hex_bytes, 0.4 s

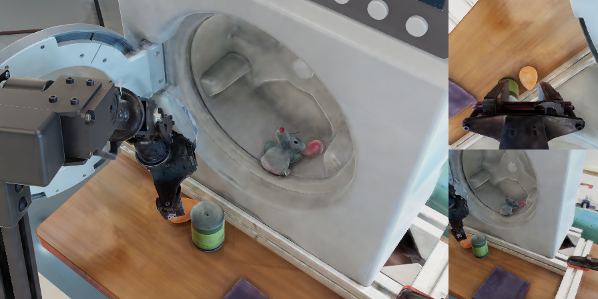R -68 604 415, 11 99 10, -22 -8 97, 43. Camera 684, 0 78 63, 100 0 0

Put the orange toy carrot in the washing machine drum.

81581C8947FB802879393
